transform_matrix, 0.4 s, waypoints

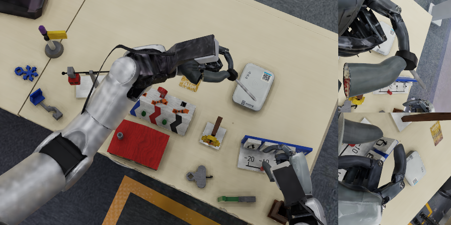R 418 -114 165, -19 88 -45, 88 35 31, 19, tips -42 151 33, -11 169 84, -19 121 31, -40 123 35, -59 115 34. L 513 46 318, -20 -96 -17, -95 15 27, 8, tips 45 -121 80, 40 -140 115, 16 -111 61, -1 -116 67, -23 -112 66. Camera 140 -5 1228, 25 13 -96, 47 -88 0
right matrix: -0.427 0.885 -0.189 0.418 0.336 0.349 0.875 -0.114 0.840 0.310 -0.446 0.165; gripper: 0.019; thumb: -0.042 0.151 0.033; index: -0.011 0.169 0.084; middle: -0.019 0.121 0.031; ring: -0.040 0.123 0.035; little: -0.059 0.115 0.034
left matrix: 0.231 -0.953 -0.196 0.513 -0.219 0.145 -0.965 0.046 0.948 0.265 -0.175 0.318; gripper: 0.008; thumb: 0.045 -0.121 0.080; index: 0.040 -0.140 0.115; middle: 0.016 -0.111 0.061; ring: -0.001 -0.116 0.067; little: -0.023 -0.112 0.066

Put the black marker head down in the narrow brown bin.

right matrix: -0.272 0.946 -0.177 0.408 -0.071 0.164 0.984 -0.096 0.960 0.280 0.023 0.205; gripper: 0.022; index: -0.011 0.168 0.084
left matrix: 0.349 -0.937 0.030 0.422 0.207 0.046 -0.977 0.018 0.914 0.347 0.210 0.289; gripper: 0.000
